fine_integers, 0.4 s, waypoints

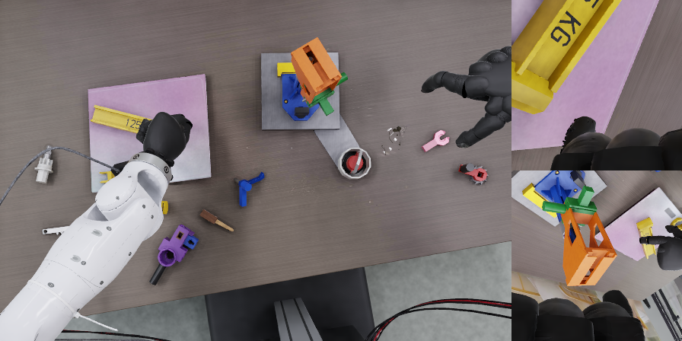R 448 -261 390, -40 67 -63, -92 -30 26, 73, tips -18 -96 203, -8 -192 200, -3 -123 118, 10 -123 107, 23 -120 99. L 534 220 93, 14 22 -97, 90 -44 3, 61, tips -40 104 201, -35 179 201, -27 122 116, -12 121 111, 6 120 104. Camera 347 50 1167, 8 -1 -100, -16 -99 0
44760,-26149,39002,-20100,16482,11639,7294,-1759,-9648,20271,-759,-19184,20002,-251,-12262,11821,1008,-12296,10729,2346,-12035,9898,53445,22004,9331,-25492,-15875,-3584,6147,-4048,10396,20060,-3464,17856,20067,-2743,12227,11648,-1182,12062,11140,609,11954,10357

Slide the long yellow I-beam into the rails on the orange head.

44756,-26142,39009,-20099,16489,11629,7470,-1716,-9665,20272,-723,-19145,20000,-254,-12263,11819,1008,-12296,10729,2353,-12031,9906,54051,23564,7877,-25047,-16325,-3538,6114,-4048,10392,20061,-3466,17858,20067,-2748,12231,11645,-1182,12062,11140,609,11954,10356
